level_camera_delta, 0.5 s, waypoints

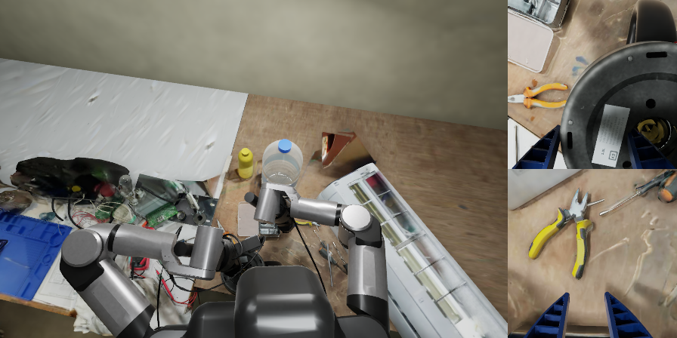R 143 1062 356, 40 91 9, -3 12 -99, 30. L -67 944 192, 22 96 16, 42 6 -91, 53. Camera 1150, -1 87 49, 100 1 0

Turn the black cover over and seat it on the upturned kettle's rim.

R517519507508520475501 L500500500500500500460
